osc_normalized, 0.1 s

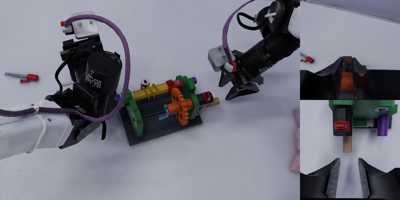R 365 -207 82, -19 61 -77, 95 33 2, 32. L 422 129 153, 93 32 -16, 33 -94 3, 15. Camera 3 12 706, 47 -5 -88, -1 -100 5

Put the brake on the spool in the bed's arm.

[0.000, 0.000, 0.000, 0.000, 0.000, 0.000, 0.27, -0.008, -0.002, -0.005, -0.002, 0.012, -0.001, 0.78]
